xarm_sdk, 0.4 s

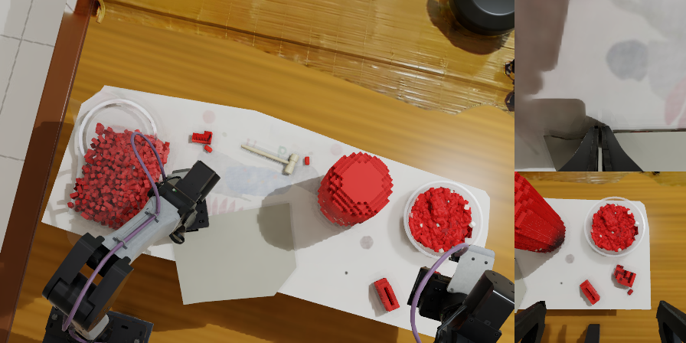R 274 -319 327, 49 1 -87, 0 -100 -1, 79. L 267 168 13, -2 -2 -100, 42 -91 1, 2. Camera 178 -11 1479, 16 4 -99, 28 -96 0
right.set_servo_cartesian([274.2, -318.8, 326.7, -179.6, -29.5, 0.0])
right.set_gripper_position(752)
left.set_servo_cartesian([267.4, 167.7, 13.2, 179.6, 1.4, 24.6])
left.set_gripper_position(21)

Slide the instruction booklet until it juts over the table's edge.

right.set_servo_cartesian([274.1, -318.7, 326.6, -179.6, -29.5, 0.0])
right.set_gripper_position(759)
left.set_servo_cartesian([249.1, 166.3, 16.2, 180.5, 3.1, 26.1])
left.set_gripper_position(26)
